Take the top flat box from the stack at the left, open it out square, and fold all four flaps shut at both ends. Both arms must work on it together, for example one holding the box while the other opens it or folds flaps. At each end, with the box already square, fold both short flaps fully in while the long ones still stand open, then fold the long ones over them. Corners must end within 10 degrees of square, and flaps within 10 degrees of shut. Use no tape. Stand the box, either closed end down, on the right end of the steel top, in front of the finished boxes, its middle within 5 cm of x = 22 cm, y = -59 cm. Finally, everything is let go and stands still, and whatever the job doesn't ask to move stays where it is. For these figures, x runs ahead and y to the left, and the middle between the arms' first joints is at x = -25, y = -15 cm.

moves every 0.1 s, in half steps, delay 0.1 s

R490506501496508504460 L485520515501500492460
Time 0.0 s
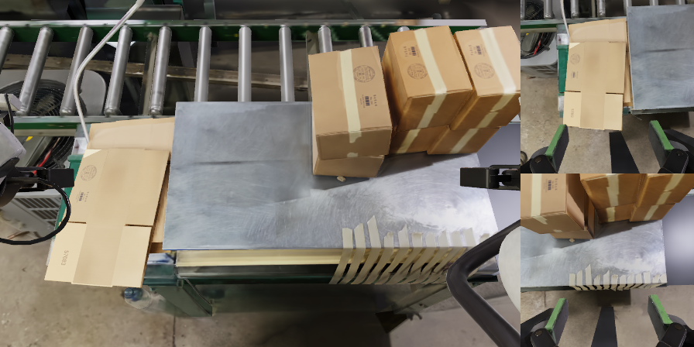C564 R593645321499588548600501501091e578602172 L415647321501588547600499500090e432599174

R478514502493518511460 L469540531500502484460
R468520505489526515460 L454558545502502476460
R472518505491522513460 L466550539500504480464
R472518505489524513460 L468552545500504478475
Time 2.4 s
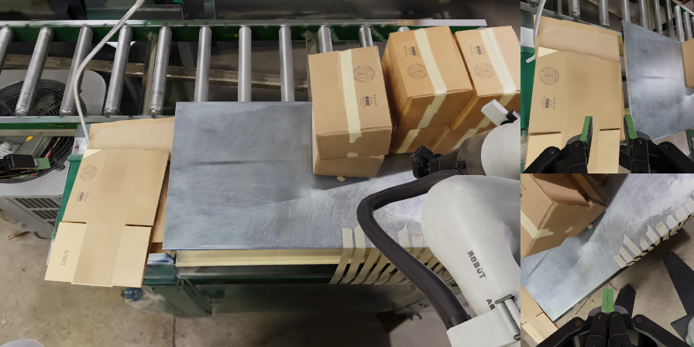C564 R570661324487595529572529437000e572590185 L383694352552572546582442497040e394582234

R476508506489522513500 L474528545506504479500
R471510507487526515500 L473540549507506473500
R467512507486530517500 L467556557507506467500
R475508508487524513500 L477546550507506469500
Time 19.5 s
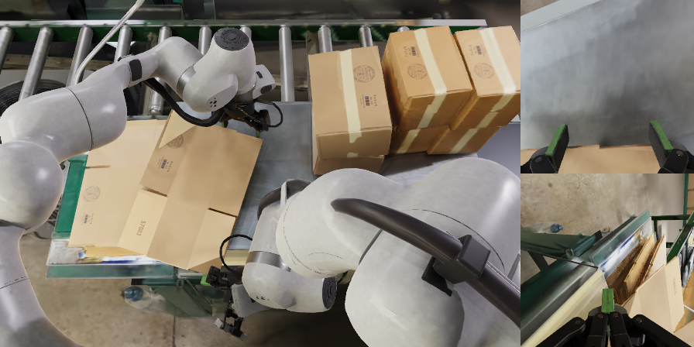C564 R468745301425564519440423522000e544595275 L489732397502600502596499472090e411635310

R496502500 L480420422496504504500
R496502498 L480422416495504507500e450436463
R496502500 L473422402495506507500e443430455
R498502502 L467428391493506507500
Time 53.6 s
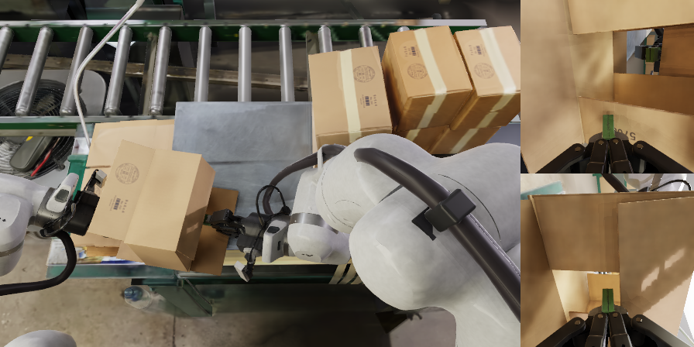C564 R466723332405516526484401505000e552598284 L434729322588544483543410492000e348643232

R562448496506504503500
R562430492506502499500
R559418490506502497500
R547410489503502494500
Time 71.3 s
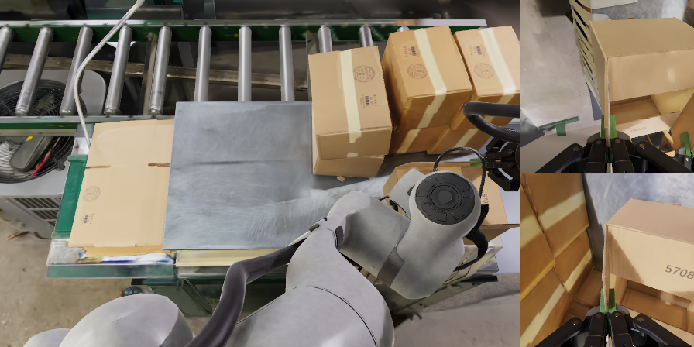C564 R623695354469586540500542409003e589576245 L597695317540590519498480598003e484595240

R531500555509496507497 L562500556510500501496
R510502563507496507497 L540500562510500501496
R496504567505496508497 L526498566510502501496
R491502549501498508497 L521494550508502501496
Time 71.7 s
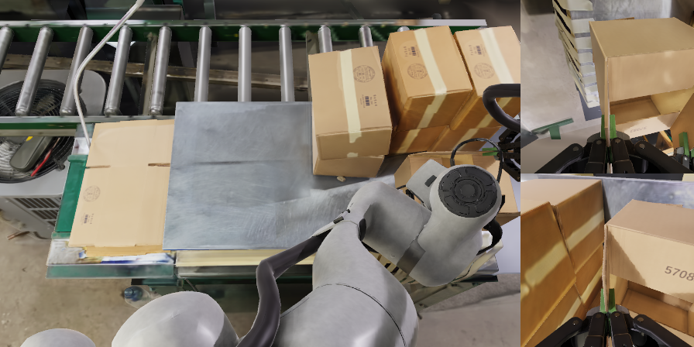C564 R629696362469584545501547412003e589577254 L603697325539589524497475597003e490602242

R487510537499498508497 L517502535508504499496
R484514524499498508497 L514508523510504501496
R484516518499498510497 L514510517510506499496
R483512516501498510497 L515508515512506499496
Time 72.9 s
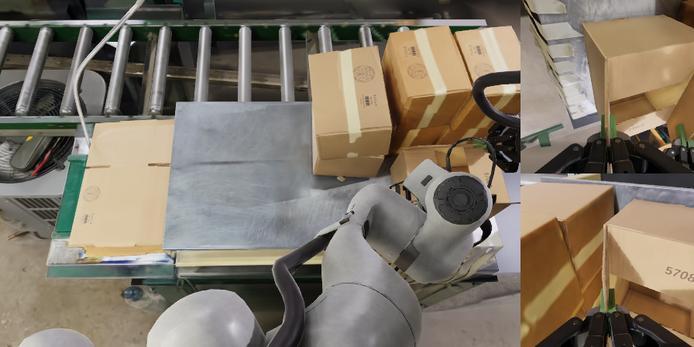C564 R629703369469584545502548412003e589581265 L604704331539587531497468595003e495608243

R484500496499500510497 L504496496506506501496
R484498496499500508497 L504496496506506501496
R484498496499500508497 L504496496506506501496
R484498496499498508497 L503496494506506501496
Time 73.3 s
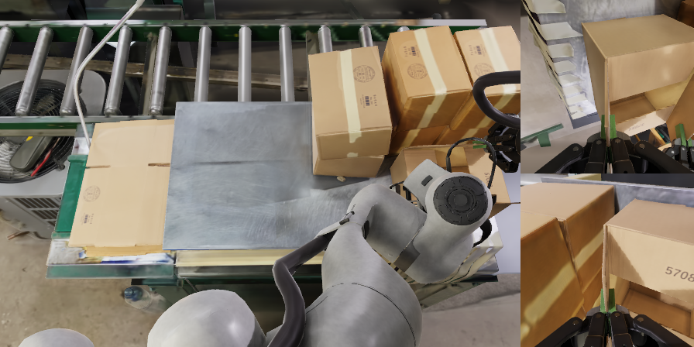C564 R629703369469584545501548412003e589581265 L605704331539586532497467594003e495608242

R484498496499498508497 L501496494506504501496
R485498495499498506497 L500496496
R490498497 L498496496
R492498499 L498496498
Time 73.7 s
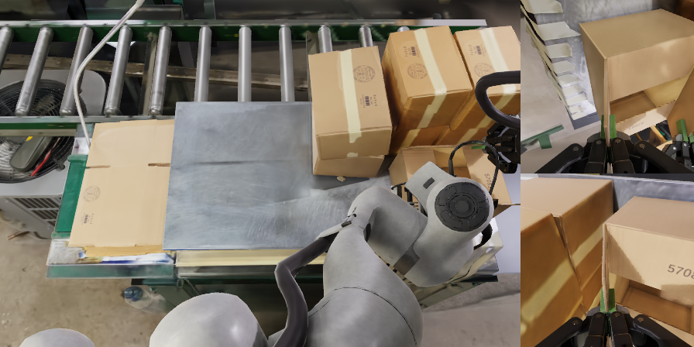C564 R628703369466583545501548412003e589581265 L605704331539586533499464593003e495609242

R494498501 L498496500
R496498500
hold
hold
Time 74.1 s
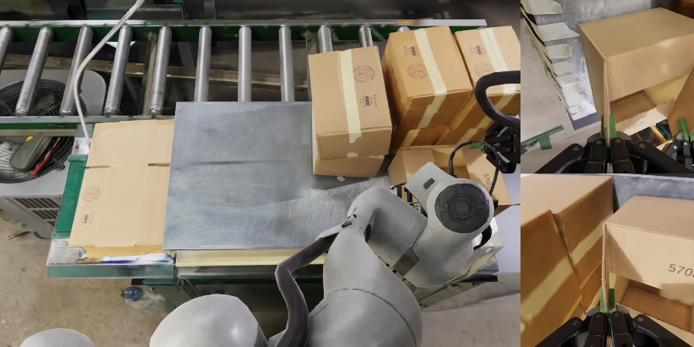C564 R627703369466583544501547412003e589581265 L605704331539586534499464593003e495609242

hold
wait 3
R500498498498502500521 L500496498498500498520
R500498498498502500521 L500498498498500498520
R500498498500502500520 L500498498498500498518
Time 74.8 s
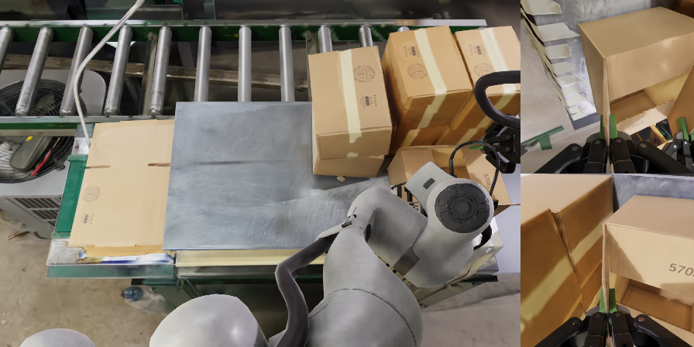C564 R626703369465583544500547412015e589581265 L605704330539586533500464593015e495609241

R506498497500500498510 L498500502498498500508
R508498495 L496500504
R508498495 L496502504
R508498495 L496502504
R508498497 L496502504
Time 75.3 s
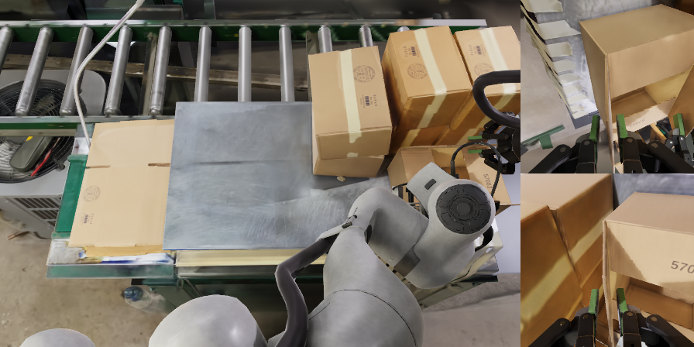C564 R626703369465583544500547412025e589581265 L605703330539586533500464593023e495608241

R506498497
hold
hold
hold
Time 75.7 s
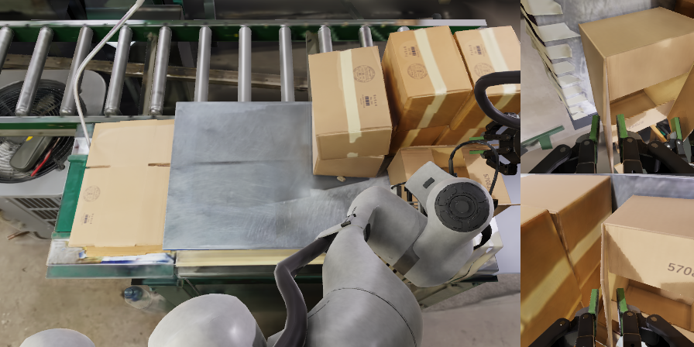C564 R627703368466583544500547412025e589581265 L605704331539586533499464593023e495608242

R497492488496496500500 L511478513502498500500
R494486474492494499500 L521458528504496502500
R493492467480494500500 L521460556504496502500
R488498463468496503500 L518472579
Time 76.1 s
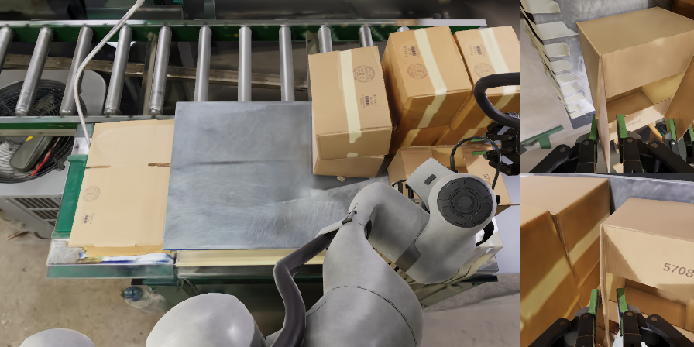C564 R628702366467586540503543410025e589581264 L605700333538586533498465594023e495608243

R486510461460500504500 L515504589
R489520467456500504500 L513530593
R492518479466502503500 L519538569506502501500
R499528486468502503500 L523548552506504501500
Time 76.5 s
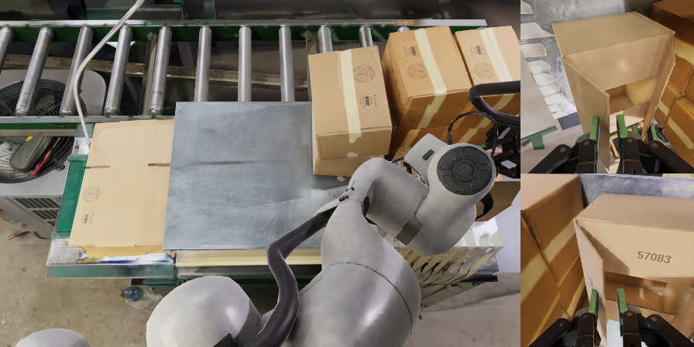C564 R626703360466591523504526404025e589581264 L603699345537586534495465594023e495611248

R501534488468502503500 L528550538504506502500
R503538490466500503500 L527548532504506500500
R504532496474500502500 L527536526504506500500
R502532500476500500500 L524534522504506498500
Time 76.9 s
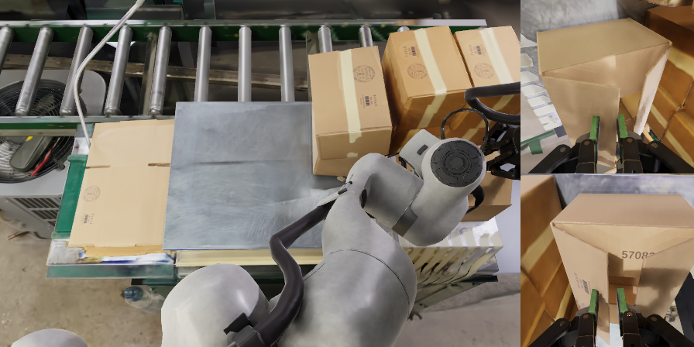C564 R626706358466593512503514401024e589582267 L604705349536587534496465593023e497615251

R502532502476500502500 L524532518504504498500
R500530500476500502500 L523532514504504498500
R502530500476500502500 L523532514506504497500
R502528500480500502500 L523528514506504495500
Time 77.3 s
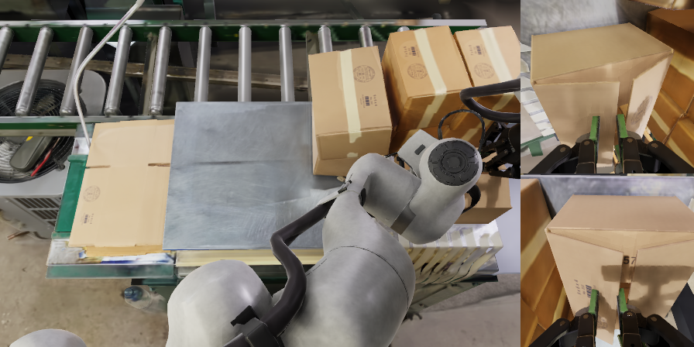C564 R626708358466594504503505400025e589584271 L604707350536587534496465594023e498617253

R502532500484500502500 L523528514506504495500
R502538500488500501500 L523528514506504495500
R502538498488500501500 L523524514506504495500
R502536498490500501500 L523520514506504495500
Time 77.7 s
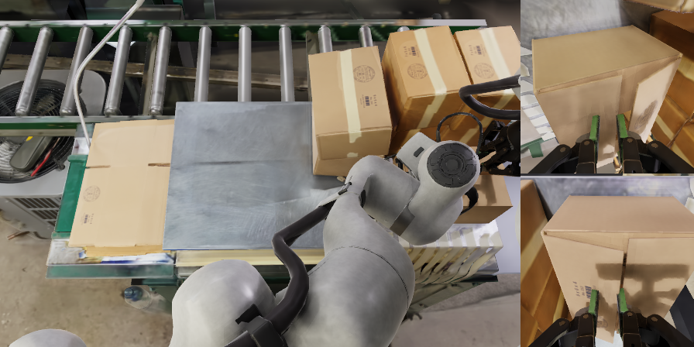C564 R626709358466594501503503400025e589585274 L604710350535587534496465594023e499618253

R502534498490500501500 L523514514506506495500
R500526500492500501500 L523512514506506495500
R500516504 L521510512506504495500
R499512506 L521512512506504495500
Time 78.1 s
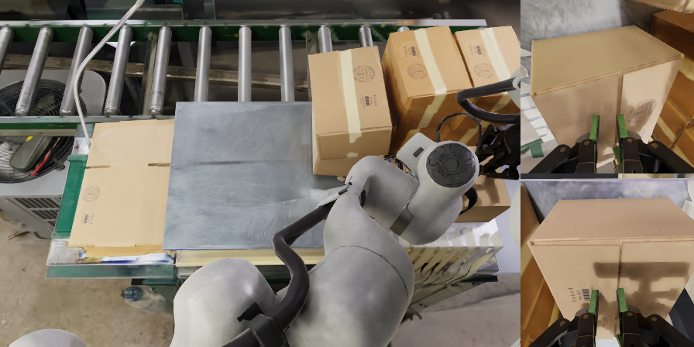C564 R627712357467594499503500400025e588587276 L604710350536587534497465594023e499619254

R498508504 L519512510506504495500
R498508502 L515510509504502498500
R498508500 L506510503
R498508498 L500510502
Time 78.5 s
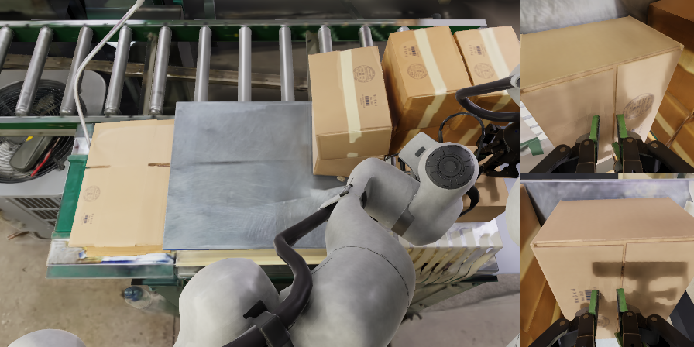C564 R627712358466594498503499400024e588587277 L607710351538586535497463593023e500621254

R498508498 L496510500
R498508498 L494510499
R498508498 L494510499
R498508498 L494510499
R498508498 L494510499
R498508498 L494510499
R498508498 L494510499
R498508498 L494510499
R500476496500500500540 L483472490500500502540
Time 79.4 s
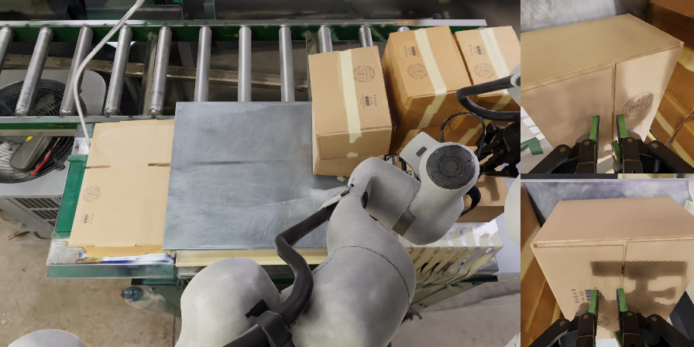C564 R627712358466594497503498400024e588587277 L607710352538585535497463593023e500621254

R501442494500500500540 L470434483500500502540
R509412487500500500540 L447404467498500502540
R512384483502500500540 L425378451498500502540
R518368476504500502540 L397372435496500502540
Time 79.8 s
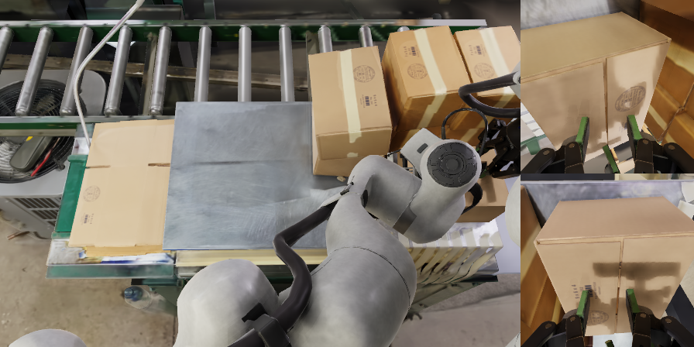C564 R628707358467594495503496400055e589586275 L606703352539584537497461592057e498617252

R510394477504500504536 L406404439494500503533
R511396471504500504526 L391418432494500505523
R513408469504500502517 L387436432494500505513
R517410466504500502507 L385440433496500504500
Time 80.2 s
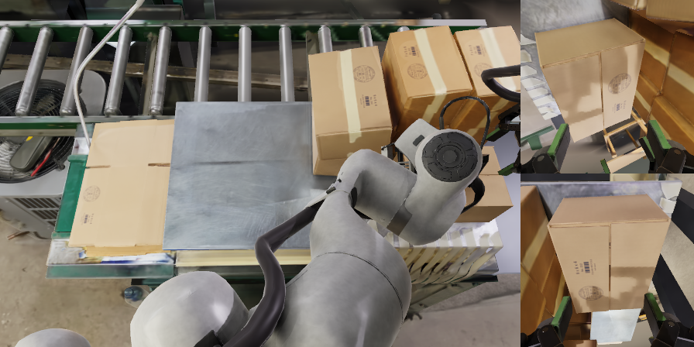C564 R631694355466594496503497400091e589583268 L597690347539584537497461592090e491604246

R517412466 L391444432
R511430473 L410458442494500503500
R509438473 L418466446494500501500
R508446475 L425472453
